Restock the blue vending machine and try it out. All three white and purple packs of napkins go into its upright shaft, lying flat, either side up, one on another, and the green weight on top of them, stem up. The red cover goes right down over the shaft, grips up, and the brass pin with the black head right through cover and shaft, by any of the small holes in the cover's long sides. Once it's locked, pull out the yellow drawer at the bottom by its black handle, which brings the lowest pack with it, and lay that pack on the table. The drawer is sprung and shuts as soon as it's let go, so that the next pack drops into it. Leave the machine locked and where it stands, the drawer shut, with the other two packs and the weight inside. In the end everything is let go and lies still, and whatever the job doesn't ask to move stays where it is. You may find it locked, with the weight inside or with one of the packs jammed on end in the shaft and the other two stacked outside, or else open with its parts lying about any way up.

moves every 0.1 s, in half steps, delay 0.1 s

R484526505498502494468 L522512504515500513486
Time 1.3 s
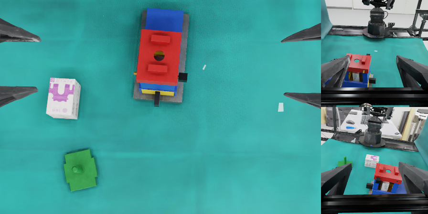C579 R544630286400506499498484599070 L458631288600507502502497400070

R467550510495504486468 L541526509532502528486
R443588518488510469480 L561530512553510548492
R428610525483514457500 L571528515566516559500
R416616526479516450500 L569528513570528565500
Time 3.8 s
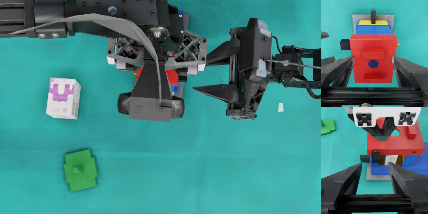C579 R516668293414550508509499600039 L499665297498600500400498509057

L498484500
L498486498
L500490500
L500494500
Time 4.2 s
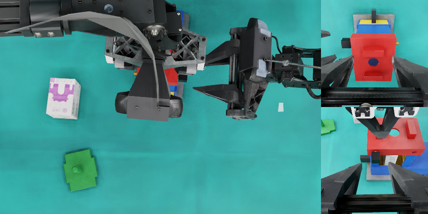C579 R516668293414550508509499600039 L499663297499600500400499510057

hold
hold
R488508501 L500510500
R476514502498500500500 L502522500500502500500
R468520504498502498489 L500530500502502500492
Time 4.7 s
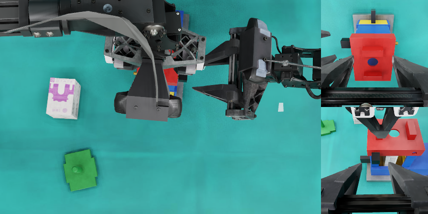C579 R515668293414550508509500600039 L499664297500600500400500510057

R466524506498502498489 L500534500500502500492
R478518504500500498494 L500528500500500502495
R488512503 L500518500
R494506504 L500514500
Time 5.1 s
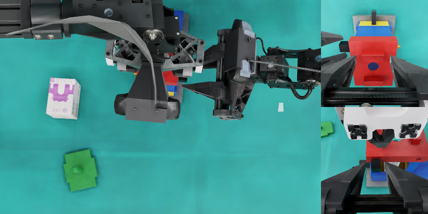C579 R511671293414550508510500600028 L499666297501600500401500510050

R496506502 L500514500
R498506502 L500514500
R496506500 L500514500
R498504500 L500512500
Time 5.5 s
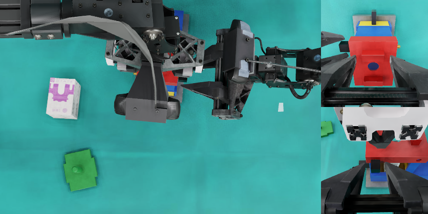C579 R510671294414551508509500600028 L499667297501600500401500510050

L500510500
L500508500
L500506498
hold
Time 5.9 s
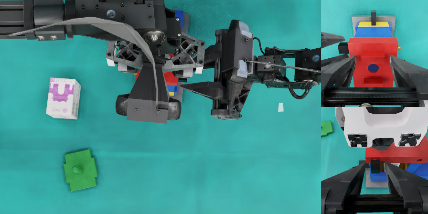C579 R510671294414551508509500600028 L499668297500600500401500510050

hold
hold
hold
R500500500500500500472 L500500500500500500469
R500500500500500500472 L500500500500500500469
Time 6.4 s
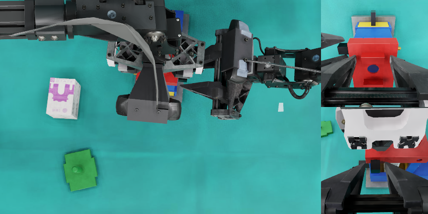C579 R510671294414551508509500600028 L499668297499600500401499510050

R500500500500500500485 L500500500500500500481
R500500500500500500488 L500498500500500500486
R500500500500500500488 L500500500500500500486
R500500500500500500488 L500500502500500500486
R512498499
R524498498
R551496493
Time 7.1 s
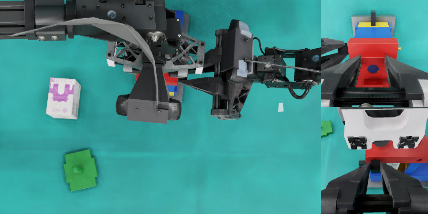C579 R511671294414551508510500600013 L499668297499600500401499510033

R571498493
R585500492
R591502488
R585502490
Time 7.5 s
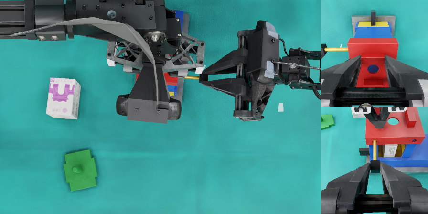C579 R521671293414551509510500599013 L499668297499600500401499510033

R577502489
R549504491
R528506494
R512508495
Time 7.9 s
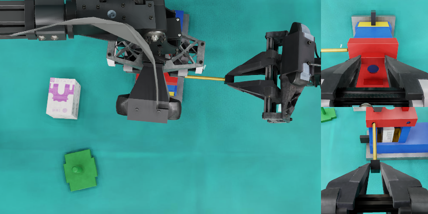C579 R531670292414550509511500599013 L499668297499600500401499510033

R510508495
R510508495
R508508495
R506508494
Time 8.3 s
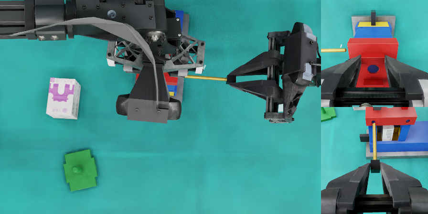C579 R532671292414550509511501599013 L499668297499600500401499510033

R504504496
hold
hold
hold
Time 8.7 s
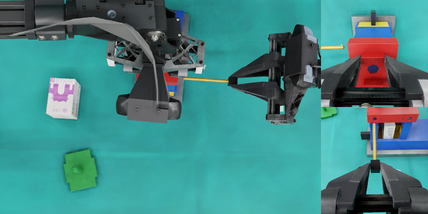C579 R533671292414551508510500600013 L499668297499600500401499510033

hold
R495514482 L502484498
R491526463 L502468500
R483562431500500502490 L504438500
R480588414 L506416500
R483600425 L500420476
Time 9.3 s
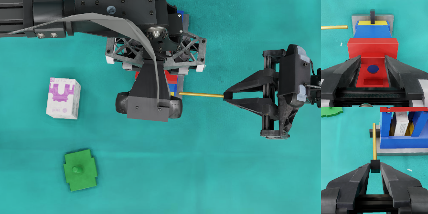C579 R531678283414550508509500600013 L499663297498600500401498510034

R486602445500502504490 L495430452
R486578471500504506490 L489452405500502494490
R489562483 L483462369501504492490
R493544491 L476494350501504492490
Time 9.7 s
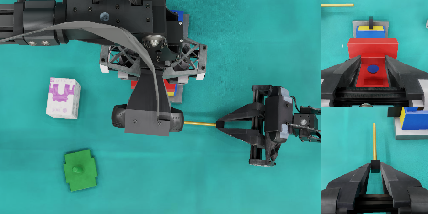C579 R530694274413549509510500599013 L498656288496600500400496509034

R494534498 L474524354500504494490
R494522498 L477560374
R494514498 L479582392
R494506498498500502526 L483600405
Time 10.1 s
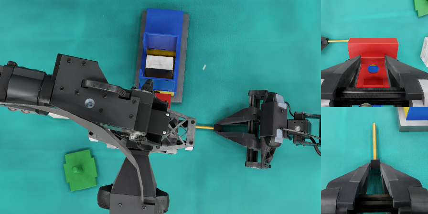C579 R529700274413549509510500599013 L493664264498600501401498510034

R496502498498500502526 L484612407
R496500500498500502520 L484612413
L484606419
L490584445
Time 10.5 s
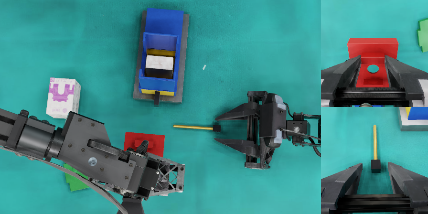C579 R529700273413548508509500600037 L491683249499600501401499510034

L494566468
R498476502 L499546486
R498450502 L502536494
R489420509499496492531 L500522496
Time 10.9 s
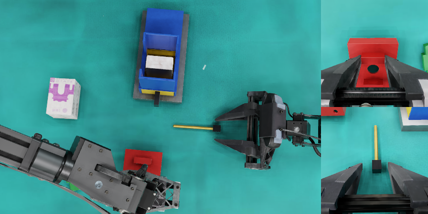C579 R529699273413549508510500600038 L490694243499600501401499511034

R483406521495492484531 L500516496
R474410534502484476519 L500508496500500498523
R468414534510474471500 L500504496500500500524
R464418534522460467500 L498500496500500500517
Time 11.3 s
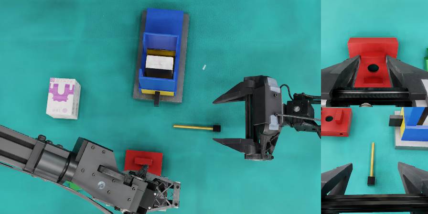C579 R526685277419558503502498600068 L490697243499600500401499510045

R466418532527450464500
R466418534535438462500 L500476496
R465418536543428461500 L500454496
R463420540545422459500 L487436513500500498514
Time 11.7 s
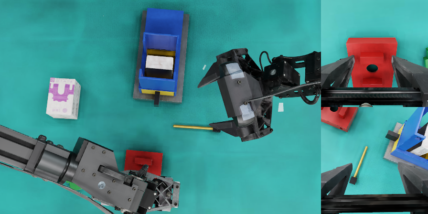C579 R520673282436576492467483593068 L489697244497600501401497510055

R461430543543422457500 L478424529498500494514
R454444551541422455500 L452432563497498492508
R448454559539422453500 L431450593
R441468566535424452500 L420460611
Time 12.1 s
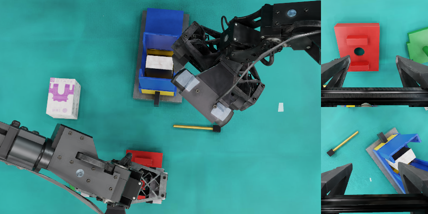C579 R513663290464593490422476558068 L482688250498600501401498510068

R437476574529430454500 L414468614
R443498568523444459500 L408472612500498498500
R452512559516456467500 L406474612
R472536534509476481500 L408478610500496498500
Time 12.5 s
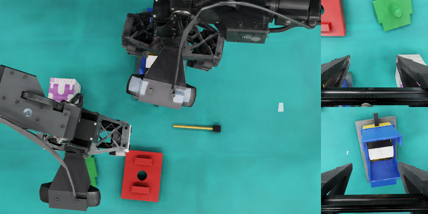C579 R503663301494600499402495517068 L467683269499600500400499509068

R487552517503490492500 L410482608
R495552508 L428500587
R502548506 L443518566
R504526504 L467534536
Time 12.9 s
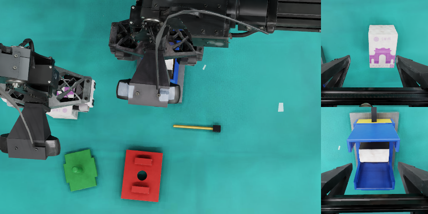C579 R500671304500600501400500510068 L454680285500600500400500507068

R506508502 L485540515
R506496502 L496528504
R506492502 L498518502
R506490502 L496512502
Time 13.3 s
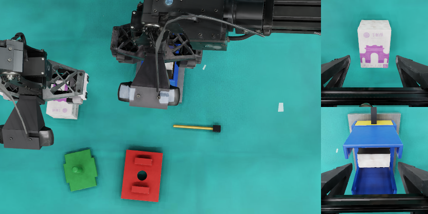C579 R500676304500600501400500510068 L450684289501600500400501507068

R506492502 L498508502
R504490502 L496508502
R502490502 L496508502
R500490500 L498506502
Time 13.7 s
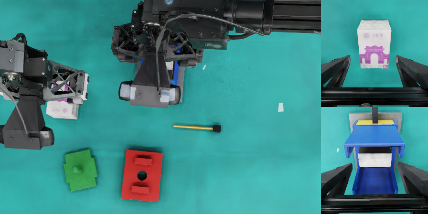C579 R500676304501600501400501510068 L450685289501600500400501507068

R500492500 L498504502
R500492500
R500492502
R500492500
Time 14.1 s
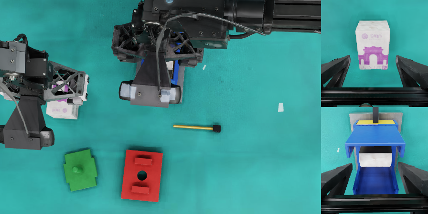C579 R500676304501600501400501510068 L450686290500600500400500508068

R500496500
hold
hold
hold
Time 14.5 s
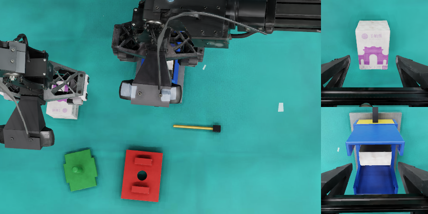C579 R500675304500600501400500510068 L450686290500600500400500508068

R498516500 L500512500500498500500
R498530500500500502500 L500526502
R500544500 L500534500
R500550500 L500534500
R500536500 L500520500
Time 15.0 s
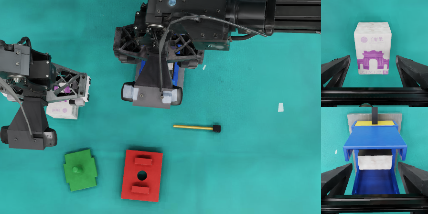C579 R500678304499600501400499510068 L450690290500600500400500507068

R502528500 L500510500
R502522500
R502520500
R502520500
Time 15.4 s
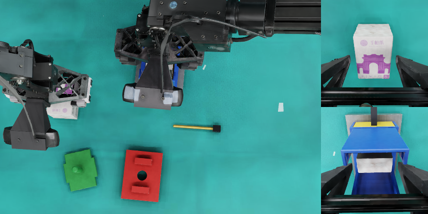C579 R500680304498600501400498510068 L450692290500600500400500507068

R502520500
R502518500
R500512500
R500506500
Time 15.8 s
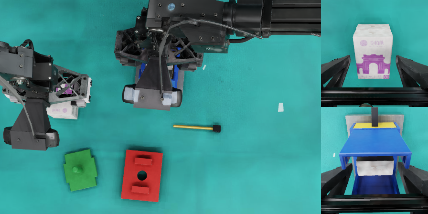C579 R500682304499600501400499510068 L450692290500600500400500507068

hold
hold
hold
R500500500500500500462 L500500500500498502462
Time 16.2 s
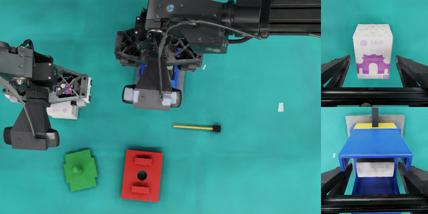C579 R500682304500600501400500510068 L450692290500600500400500507068

R500500500500500500462 L500500500500498502462
R500498500500500500475 L500498500500500500475
R500498500500500500488 L502498500500500500488
R498498500500500500488 L502498500500500500488
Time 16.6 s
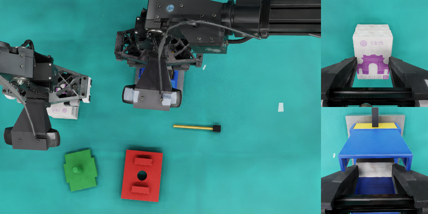C579 R500682304500600501400500510043 L449692290499600500400499506043

R498498500500500500488 L502498500500500500488
R500474500 L504498500
R500446500 L504498500
R496420502 L504498500
R494400502
R494386502501500508490
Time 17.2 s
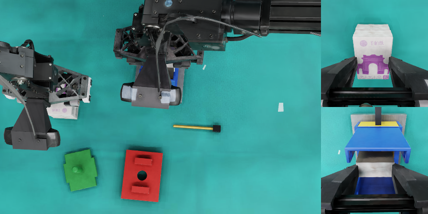C579 R501677304503600500401503510043 L450692290499600500400499506043

R496382502501500508490
R496384500501500508490
R498386502502500506490
R498386502504502504490
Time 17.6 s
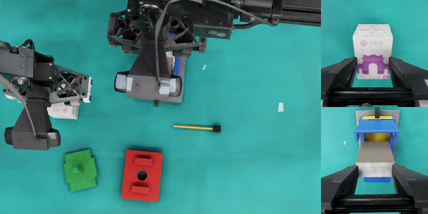C579 R501664304502600500400502510043 L450692290499600500400499506043

R500386502504506502490
R528422494509514491490 L500482500
R553462486513522481490 L500464500
R596506475528534466490 L522430506
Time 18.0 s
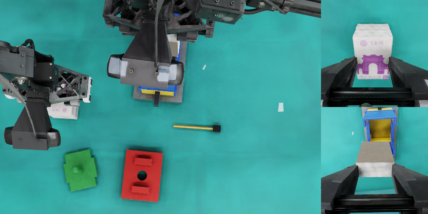C579 R503647305506600503402506516043 L449691290498600500400498506043

R631528463543544457490 L545404511
R651546458563542454490 L583388522500502496490
R655556463577538455490 L606384529500506496490
R624586474587524466490 L632402537
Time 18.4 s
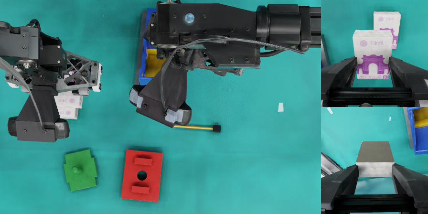C579 R525655300536590525414521547043 L459675292499600500400499506043

R595614485590510472490 L644422540
R552630496577496481490 L652436541500504498490
R524640500565488482490 L653442543500506498490
R508610503541488489490 L626464535
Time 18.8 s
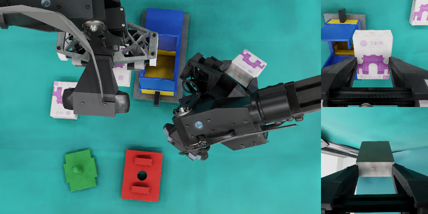C579 R539671297550566556422507562043 L481663298499600500400499508043

R504580502523490492490 L596484527
R502556500510494497490 L553502512
R504548500506496496490 L524510504
R504530498504496496490 L508502499
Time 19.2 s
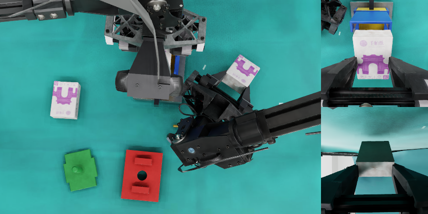C579 R539689298550553568420500560043 L499662304498600500400498509043

R504514498 L504494498
R504502498504496498527 L500490498
R504502496504498498527 L500488498
R504500496504498498519 L500490498
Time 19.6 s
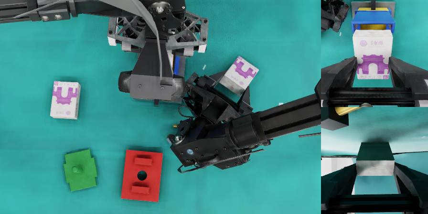C579 R539692298550552569419500559058 L500663304499600500400498510043

R504500498 L500490498
L498490500
L500490500
L498490500
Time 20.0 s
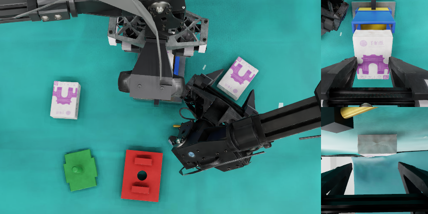C579 R540692297550551570419500559069 L500663304499600500401499510043

L498494498
hold
hold
hold
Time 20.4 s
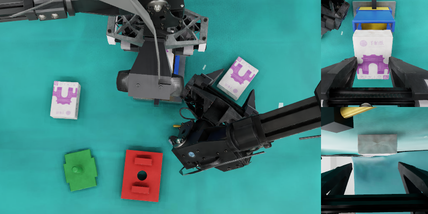C579 R540692297550551570419500559069 L500662304500600501401500510043

hold
R487486481
R474474464
R489468451474494506500
R511470451449488511500
R536474468422490525500
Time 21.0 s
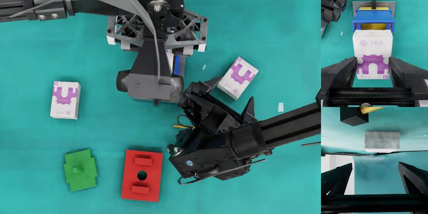C579 R539689292549555567418504557069 L500662304500600500401500510043

R547478483405496538500
R525484518406510556500
R497486546413524568500
R474502556435528572500
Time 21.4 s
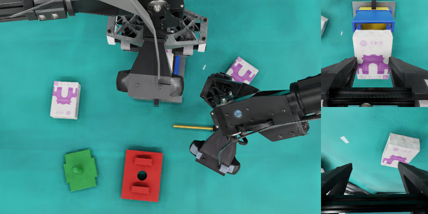C579 R546687290532590529414515549069 L500662304500600500401500510043

R464514556453528569500
R470526532475518544500
R481530513488510523500
R488518501495504510500
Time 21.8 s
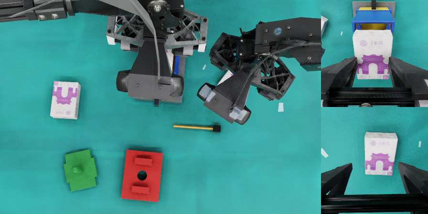C579 R542690299503600502418501558069 L500662304500600500401500510043

R492510501
R494504502
R496504502
R496504502
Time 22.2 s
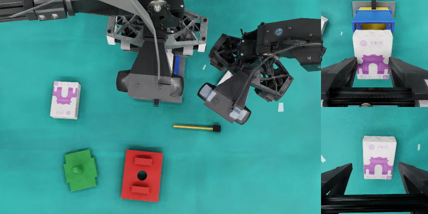C579 R542691298500600501418500558069 L500662304500600500401500510043

R494502502
R496502502
R496500502
R498500502
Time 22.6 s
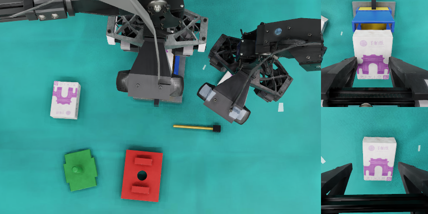C579 R542692298500600500419500558069 L500662304500600500401500510043

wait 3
R499502510500502500500 L500508500
R501508520502506500500 L498520500
R499526518 L500542498
R499540510 L502560498
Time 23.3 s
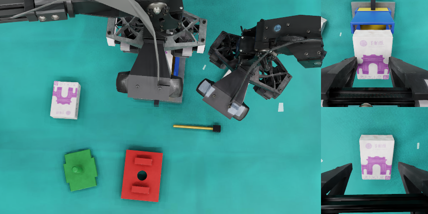C579 R541693300500600500420500560069 L500664304500600500401499510043

R504534500 L502572500
R506518498 L502582500
R506506498 L500586500
R506504498 L500584498
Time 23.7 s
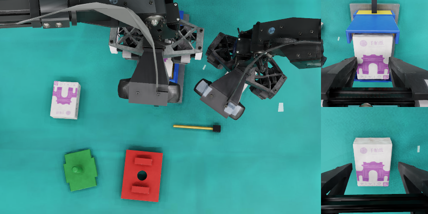C579 R541697301499600501420499560069 L500672304502600501401501510043

R506504498 L500560498
R506504498 L498538500
R504502500 L498522498
L498522500
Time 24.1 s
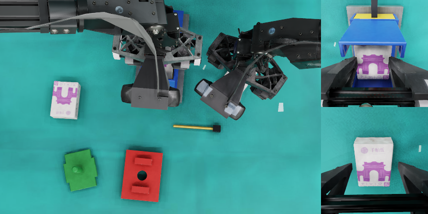C579 R541698301500600501420499560069 L500680304502600501401502510043

L498520500
L500520498
L498516498
L500508500
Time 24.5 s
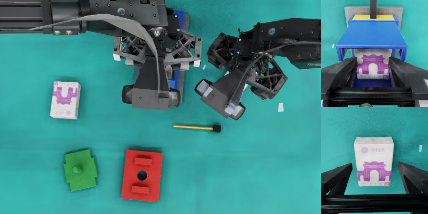C579 R541698301500600501420499560069 L500682304500600500401500510043

hold
hold
hold
hold
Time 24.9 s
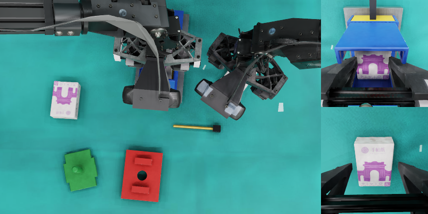C579 R541698301500600501420499560069 L500683304500600500401500510043

hold
R500500500500500500461 L500500500500502500518
R498500500500500500461 L500500498500502500518
R500500500500500500474 L500500498500502500513
R500500500500500500488
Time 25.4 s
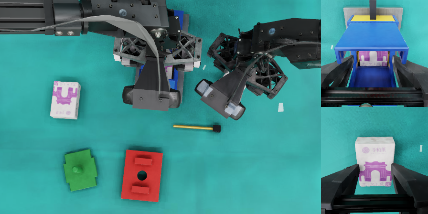C579 R541698301500600501420499560043 L500683304500600500401500510057

R498498500500500500488
R500500500500500500488
hold
L500476500
